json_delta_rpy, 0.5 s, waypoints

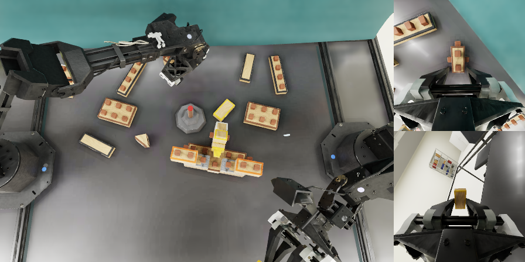R -236 -152 179, -69 70 -20, 48 24 -84, 30. L 285 19 16, 18 20 -96, 72 -70 -1, 50. Camera -120 -7 704, 29 -2 -96, -3 -100 1

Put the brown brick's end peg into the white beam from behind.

{"right": {"position": {"x": -0.2, "y": 2.2, "z": 2.9}, "rotation": {"roll": 0.4, "pitch": 0.2, "yaw": -0.2}, "grip": 0.00}, "left": {"position": {"x": 2.5, "y": 2.2, "z": -0.8}, "rotation": {"roll": 0.2, "pitch": 0.2, "yaw": -0.4}, "grip": 0.00}}
